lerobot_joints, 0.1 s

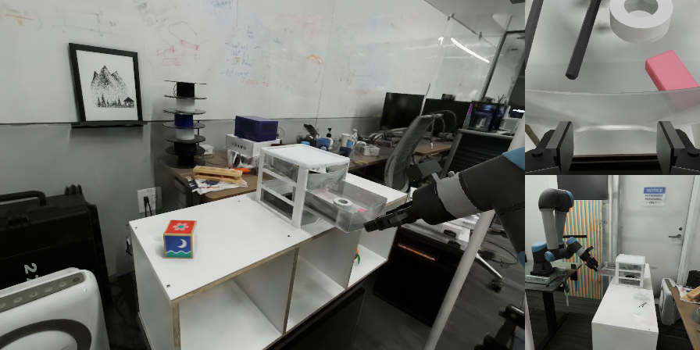R joints -206 -67 153 -219 -72 -18, 475 0 375, 72 -1 -70, -2 -100 0, 47. Camera 250 544 654, 72 -60 -34, -61 -78 8
{"j1.pos": -206.2, "j2.pos": -67.2, "j3.pos": 153.0, "j4.pos": -218.7, "j5.pos": -72.1, "j6.pos": -18.2, "grip.pos": 55}

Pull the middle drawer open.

{"j1.pos": -207.1, "j2.pos": -67.6, "j3.pos": 154.6, "j4.pos": -219.8, "j5.pos": -71.6, "j6.pos": -18.9, "grip.pos": 15}
